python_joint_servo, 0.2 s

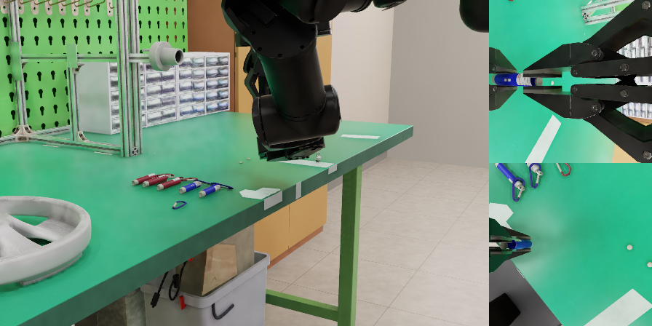R joints -68 -9 94 -90 -163 -32 -83, 404 70 127, -1 -1 -100, -63 -77 1, 7. L joints -46 52 -109 -103 55 -20 28, 407 70 62, 72 -59 -37, -63 -77 0, 13. Camera -173 1087 297, 51 -83 -22, -85 -53 0
right.servo_j([-1.193, -0.153, 1.633, -1.570, -2.849, -0.561, -1.446])
right.gripper.move(0.007)
left.servo_j([-0.804, 0.899, -1.900, -1.794, 0.967, -0.355, 0.495])
left.gripper.move(0.013)

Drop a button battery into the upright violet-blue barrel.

right.servo_j([-1.190, -0.151, 1.635, -1.563, -2.848, -0.554, -1.439])
right.gripper.move(0.000)
left.gripper.move(0.000)
